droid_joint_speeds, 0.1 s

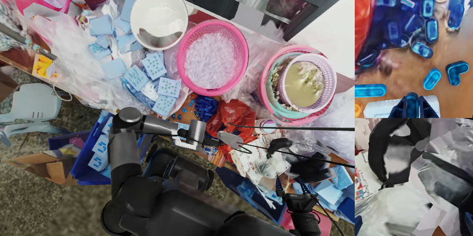R joints 25 -16 -49 -107 95 -73 17, 236 -427 153, 76 27 -60, 35 -94 2, 101. L joints -42 42 -68 -116 -133 -76 -87, 228 71 63, 1 -18 -98, -99 -16 2, 11. Camera 228 191 993, 6 3 -100, 43 -90 0

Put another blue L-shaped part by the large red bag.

[0.00, 0.00, 0.00, 0.00, 0.00, 0.00, 0.00, 0.00, 0.12, -0.27, -0.02, -0.30, -0.35, -0.34, -0.74, 1.00]
